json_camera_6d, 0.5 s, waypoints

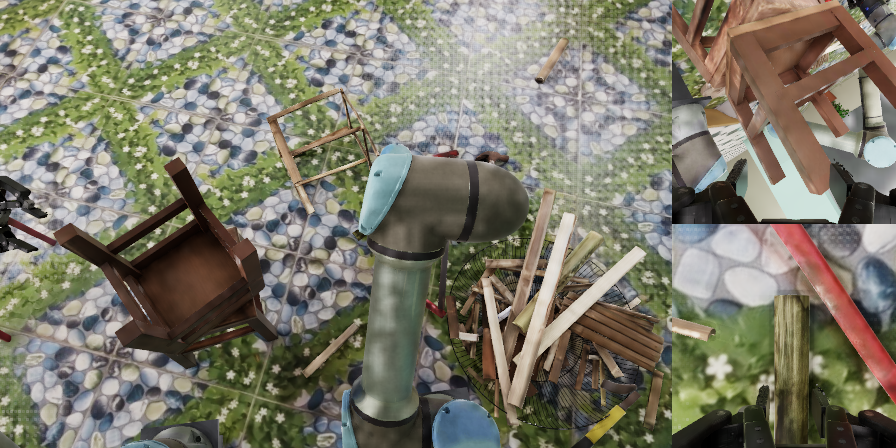R 137 -27 1281, 0 41 91, 60 73 -33, 38. L -565 15 801, 89 45 3, 44 -87 -19, 68. Camera 1187, 0 -40 -91
{"right": {"position": [0.137, -0.027, 1.281], "rotation": [0.804, -0.542, 0.246, 0.595, 0.733, -0.329], "gripper": 0.038}, "left": {"position": [-0.565, 0.015, 0.801], "rotation": [0.061, -0.185, 0.981, 0.445, -0.875, -0.193], "gripper": 0.068}}

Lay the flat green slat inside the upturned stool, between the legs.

{"right": {"position": [0.138, -0.020, 1.295], "rotation": [0.804, -0.541, 0.247, 0.595, 0.733, -0.330], "gripper": 0.038}, "left": {"position": [-0.565, 0.015, 0.801], "rotation": [0.060, -0.185, 0.981, 0.445, -0.875, -0.192], "gripper": 0.068}}
